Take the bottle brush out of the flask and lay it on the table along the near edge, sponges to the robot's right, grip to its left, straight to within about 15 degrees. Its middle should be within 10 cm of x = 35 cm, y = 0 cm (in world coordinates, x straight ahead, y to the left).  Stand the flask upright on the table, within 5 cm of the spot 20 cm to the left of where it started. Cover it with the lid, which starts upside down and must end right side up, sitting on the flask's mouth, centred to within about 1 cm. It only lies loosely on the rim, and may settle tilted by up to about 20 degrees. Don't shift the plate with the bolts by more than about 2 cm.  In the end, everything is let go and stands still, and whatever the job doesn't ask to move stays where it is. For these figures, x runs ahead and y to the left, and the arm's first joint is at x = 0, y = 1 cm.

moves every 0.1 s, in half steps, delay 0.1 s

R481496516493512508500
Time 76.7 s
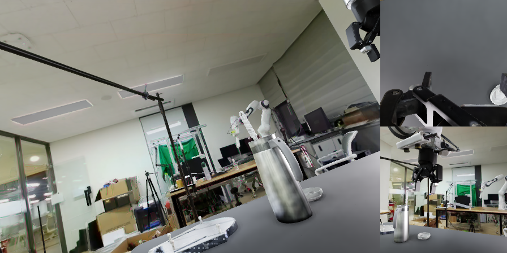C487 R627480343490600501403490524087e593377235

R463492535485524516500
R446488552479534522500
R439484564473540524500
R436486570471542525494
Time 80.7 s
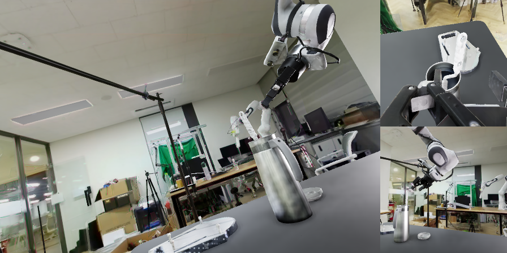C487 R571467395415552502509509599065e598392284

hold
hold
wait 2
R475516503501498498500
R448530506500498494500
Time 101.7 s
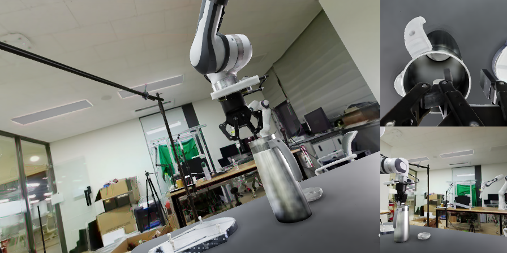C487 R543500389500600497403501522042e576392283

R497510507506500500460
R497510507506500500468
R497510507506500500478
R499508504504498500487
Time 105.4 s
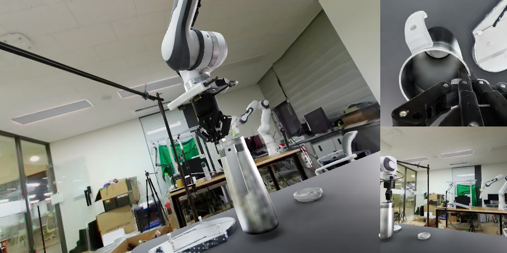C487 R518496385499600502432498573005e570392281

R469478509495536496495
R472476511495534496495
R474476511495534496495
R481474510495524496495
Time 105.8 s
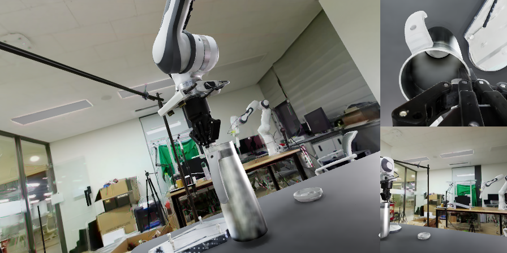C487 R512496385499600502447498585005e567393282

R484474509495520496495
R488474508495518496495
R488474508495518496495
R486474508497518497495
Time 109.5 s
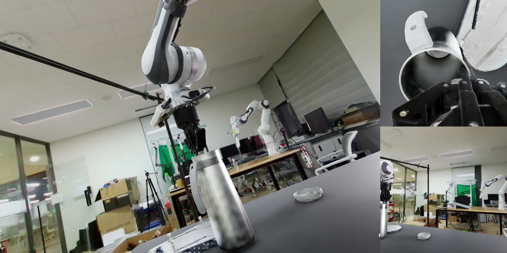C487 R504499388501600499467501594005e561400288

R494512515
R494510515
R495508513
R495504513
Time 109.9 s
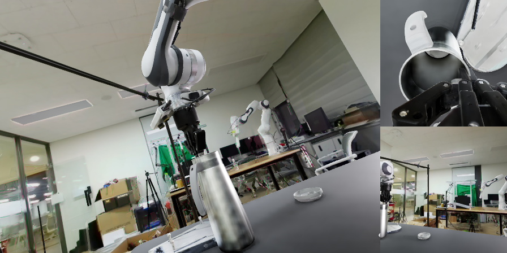C487 R504500389501600498467502594005e561401289

R495504513
R495504513
R495504513
R495502513
R495502513
R496500511
R496498511
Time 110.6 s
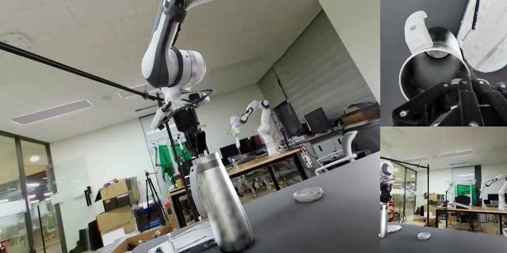C487 R504501389501600498467502594005e560402289

R496498509
R498498506
R497500503
hold
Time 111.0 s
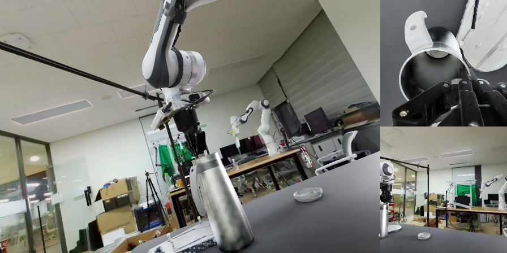C487 R504501390501600499468501595005e560402290

hold
hold
hold
hold
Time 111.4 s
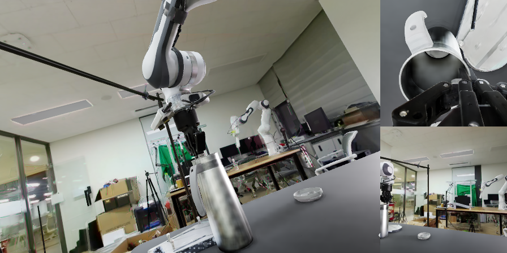C487 R504501391501600500467501595005e560402290

hold
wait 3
R501500496500500500532
R501500496500500500532
R502500494500500500530
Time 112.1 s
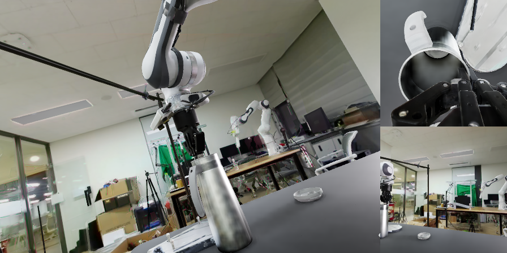C487 R503501392500600501467499594010e560402290

R510504487496500499522
R510504485494500498513
R510506485
R510504485
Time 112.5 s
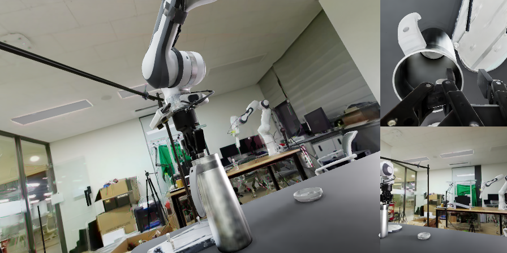C487 R502500392499600502467498594037e560402290

R508504484
R507500488
R504498491
R501498496
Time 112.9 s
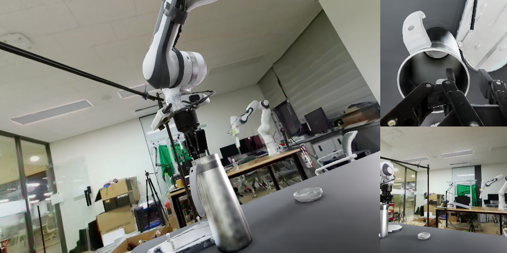C487 R503501391500600500467500595037e561402290

R499498497
hold
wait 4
R501456503
R504412501501500503500
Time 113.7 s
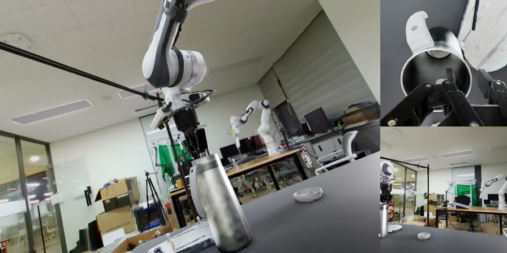C487 R504501390500600500467500595037e561401289

R529406509501506513506
R554418515501512526506
R555452513500510522500
R570486512499510525506
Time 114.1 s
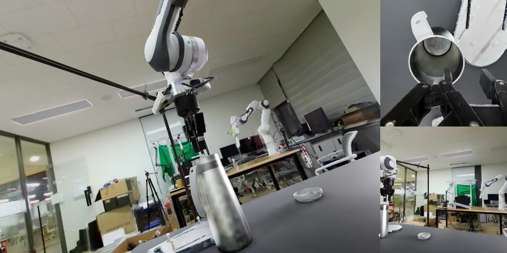C487 R507488391493600500471498596043e565397286

R572506513501512530506
R561514513504512529505
R569522516506514530506
R571528517505514532506
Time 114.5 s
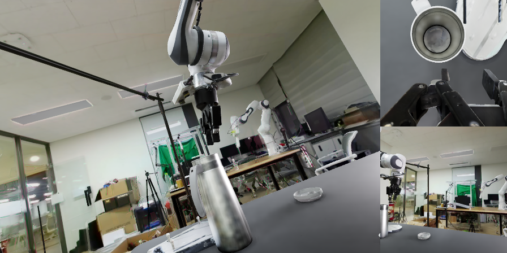C487 R519488393479598499478497598049e573393285

R567530515506514530506
R569540516506514528506
R568548518507514526500
R568556518505514526500
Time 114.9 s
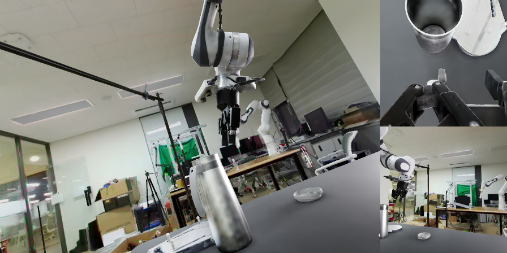C487 R529493395463593500486494599058e578392284

R550542515505510519500
R550546520505510519505
R552552527505512521505
R561562530506514524500
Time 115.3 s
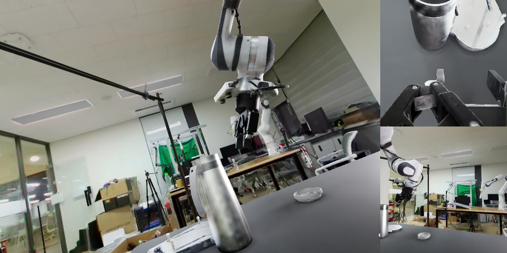C487 R538499395452588503493493599062e583392285

R553556529506512517500
R557560531504512517500
R556562532505512519500
R562566535504514523500
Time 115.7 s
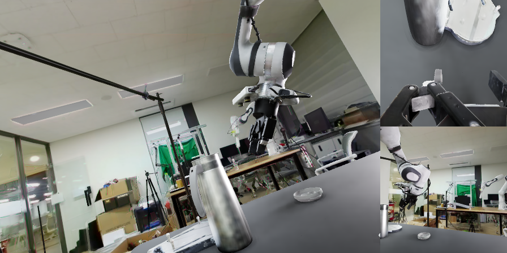C487 R547506397442581506499492600065e588394289

R552558531504512517500
R557560531502512518509
R557560531503512520509
R562564533501512524508
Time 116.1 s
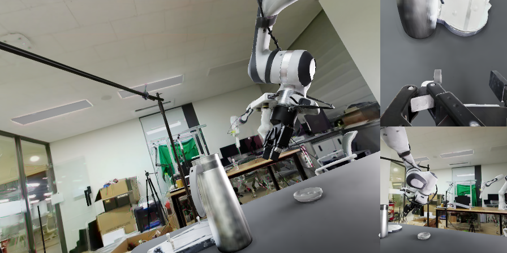C487 R555514399435575511507492599070e593398293

R553554529501510520500
R556556532502510522514e537554549
R557558535501510524514e541562550
R565566538502512527514
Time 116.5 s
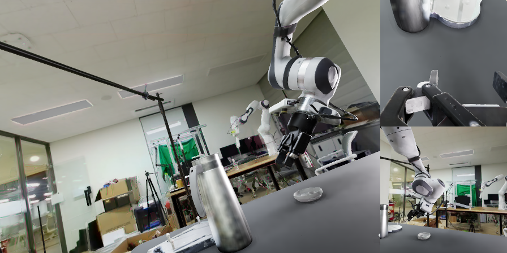C487 R564521400427567515514493599077e599403297

R557558535501508520507
R563564535500508522500
R565566536500510522500
R569570538501512524500
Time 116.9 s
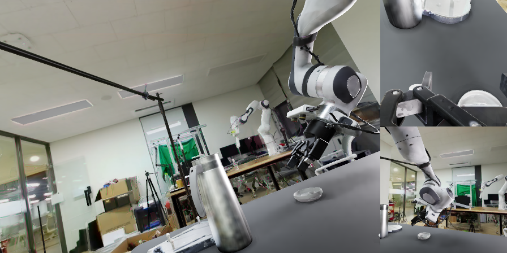C487 R572527402421558519520495598088e606410302

R560564532501510520500
R555562530502508518500
R547556529501506515500
R539550528501506513500
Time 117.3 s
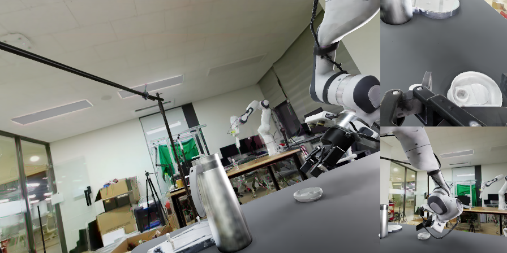C487 R580534404416548524526497597088e613418306

R536546525500506511500
R530542522501504509500
R527538519499504508500
R525536518500502506500
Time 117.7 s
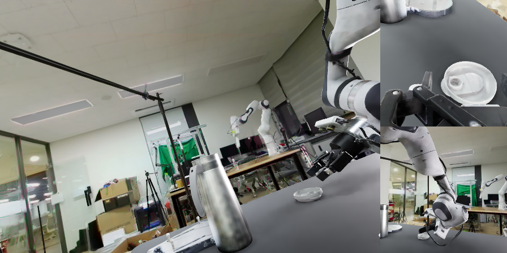C487 R585538406414543527529498596088e617424307

R524536516500502506500
R522536515500502506500
R523536513500504506500
R519534512
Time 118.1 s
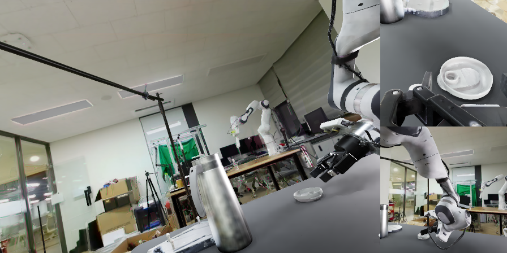C487 R587540407413540528530499595088e619427308

R515530510
R509526510
R507522509
R505522508
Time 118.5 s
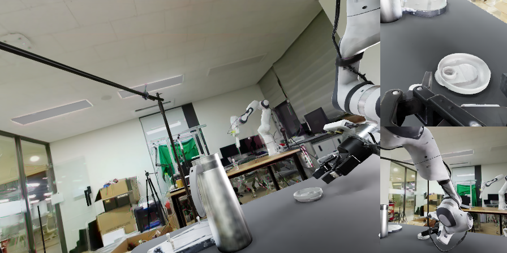C487 R588541407412539529531500595088e620429309

R506520507
R505516504
R504510501
R502504501
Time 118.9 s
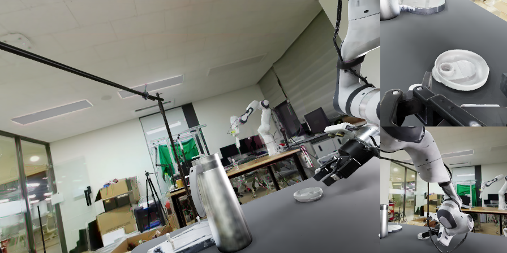C487 R589543408412538529532500595088e621431309

hold
hold
R500498496
R500500496
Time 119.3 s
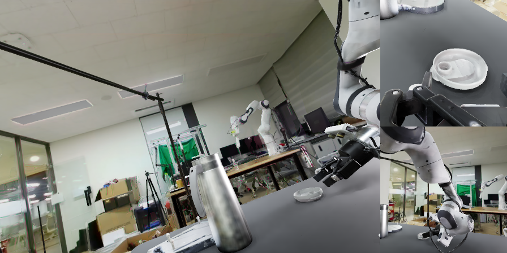C487 R589544409412538529532500595088e621432310

R500500496
R500500496
R500500496
R500498496
R499498497
R499498497
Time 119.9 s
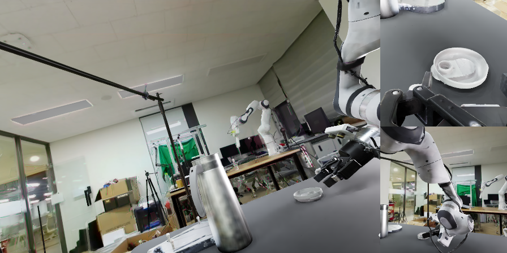C487 R589544409412538529531500595088e620432310

R501496498
R489506502
R479512505
R476514506
R474518507
R477520510
R480522512
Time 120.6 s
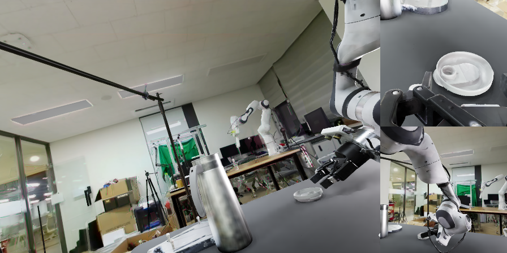C487 R585544409412538527529500596088e619432310

R486524514
R487522516498506499500
R486520520500506500500
R483518521501506498500
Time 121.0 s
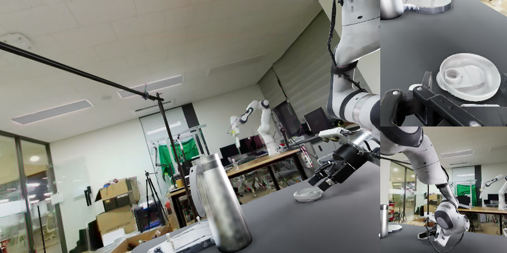C487 R583545408411539526528500596088e618433311

R487518523501508498500
R491516524500508500500
R494514521500508500500
R498514521500508500500
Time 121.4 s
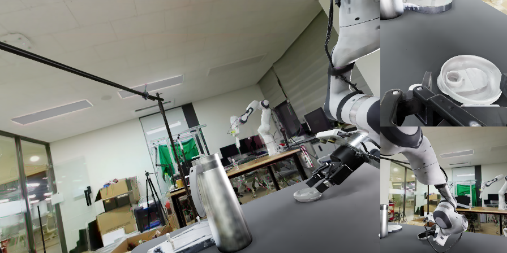C487 R581546408412539525528500596088e617433311

R501514520500508500500
R499514519500508500500
R498510516501506503500
R499510513
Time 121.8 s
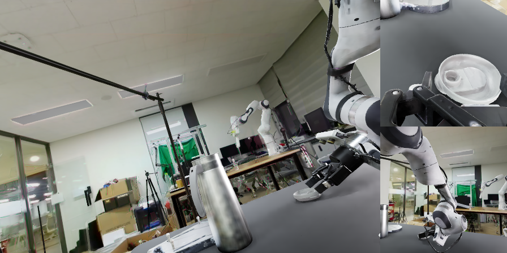C487 R581546410412540527529500596088e617433312

R502510507
R504508501
R503506499
R501504496
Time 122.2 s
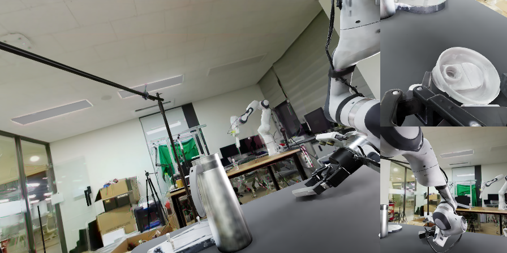C487 R581547411412539529531500595088e617435312

hold
R499498497
R499496497
R499496497
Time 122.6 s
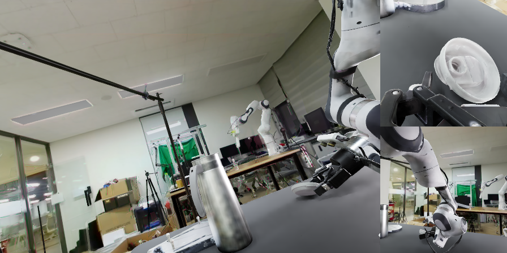C487 R581548411412538529532500595088e618435312

R499496497
R499496497
R499496497
R499496497
R503490497
R506484496
R512484492
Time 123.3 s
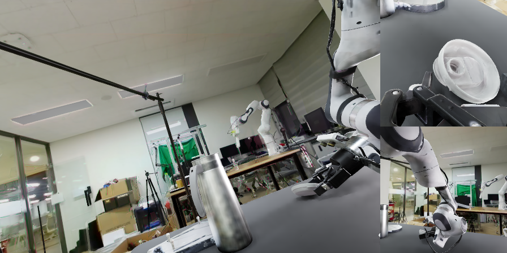C487 R581548411412538529531500595088e618435312

R519484490
R517486489
R520490488
R518494486
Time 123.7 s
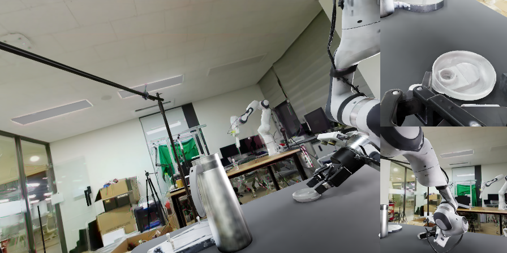C487 R582547412413539529532500595088e618435312

R519496484
R515494484
R510494487
R505494487
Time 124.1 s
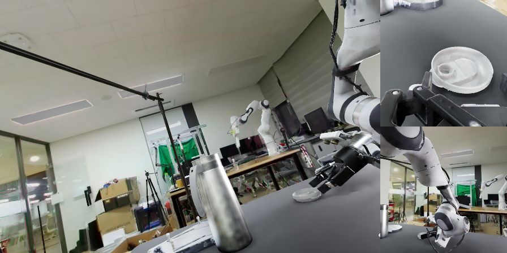C487 R584548411413539530532500595088e619435311

R503494486
R503494486
R503494486
R502494488
R502494490
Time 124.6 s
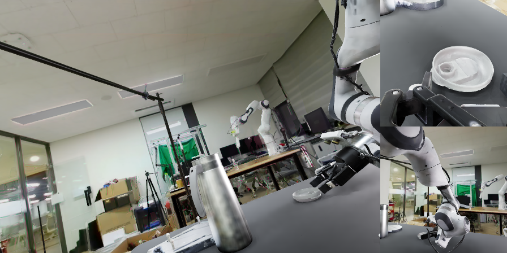C487 R585547411413539529532500595088e619435311

R500494494
R500496496
R499496497
R499496497
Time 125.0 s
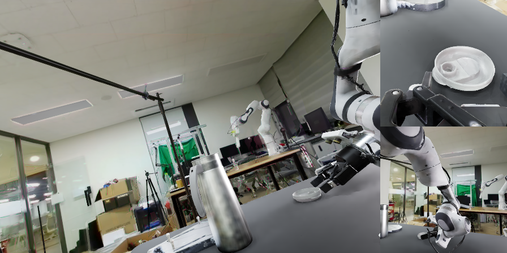C487 R585547410412538528531500595088e619435311

hold
hold
hold
hold
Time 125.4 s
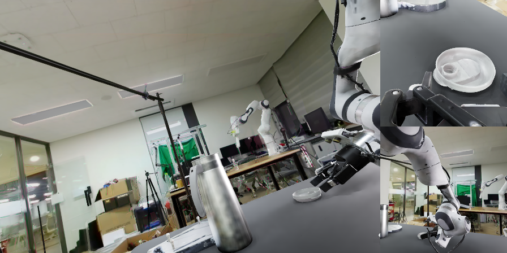C487 R585546410412538528531500595088e619434311

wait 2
R493506506
R487508510
R487508512
R484508513
R483508515
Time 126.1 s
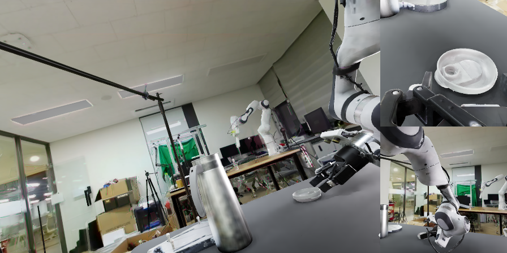C487 R584546409412539528530500595088e619434311

R487508516
R487508516
R486508518
R488508521
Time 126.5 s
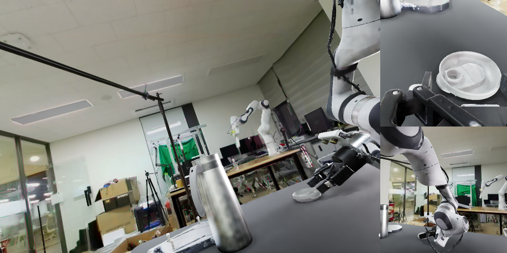C487 R582546409412539527529500596088e618434311

R488508521
R491508522
R494508521501506498500
R496508522501506498500
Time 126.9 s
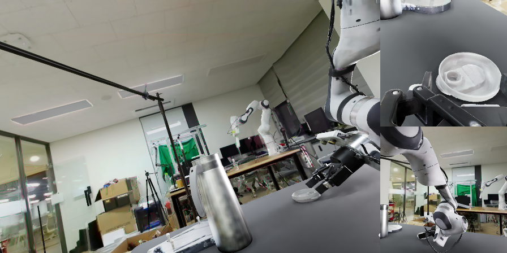C487 R581546409411539526528500596088e617434312

R498508523501506498500
R498508521500506500500
R496506520500506500500
R498504516
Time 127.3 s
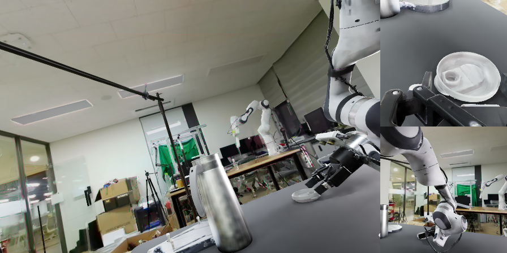C487 R580547410412539527529500596088e617434312

R499504513
R502504507
R500504504
R501504503
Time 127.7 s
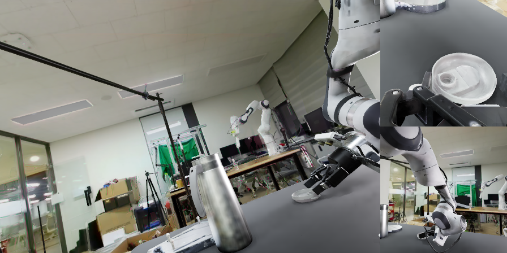C487 R580547412413539528531499595088e617435312

hold
hold
hold
hold
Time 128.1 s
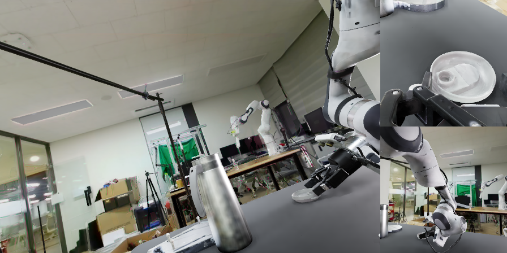C487 R580548412413539529531500595088e617435312

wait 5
R498498495
R496498494
R496498494500500500460
R498498493500500500460
R498500493500500500460
